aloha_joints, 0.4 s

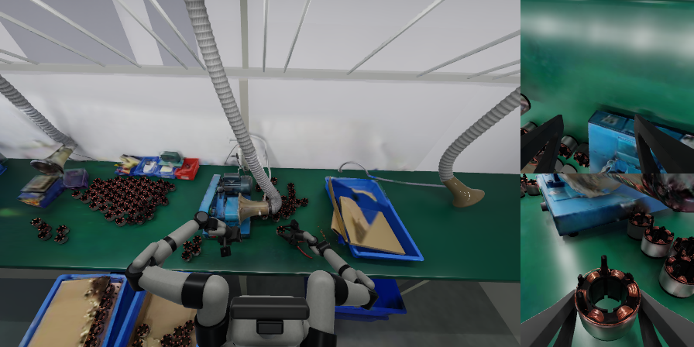R joints -17 52 -38 -92 36 -13 -42, 483 -107 68, 36 88 -30, 92 -38 -1, 49. L joints -51 66 -56 -109 -39 -53 -42, 371 142 152, 1 -39 -92, -5 92 -39, 59. Camera -104 33 1144, 70 -1 -72, 2 -100 2
[-0.894, 1.147, -0.979, -1.906, -0.683, -0.926, -0.736, 0.66, -0.290, 0.913, -0.659, -1.610, 0.621, -0.218, -0.725, 0.54]

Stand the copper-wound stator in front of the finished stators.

[-0.894, 1.147, -0.978, -1.907, -0.684, -0.927, -0.734, 0.68, -0.291, 0.772, -0.586, -1.426, 0.593, -0.220, -0.727, 0.07]
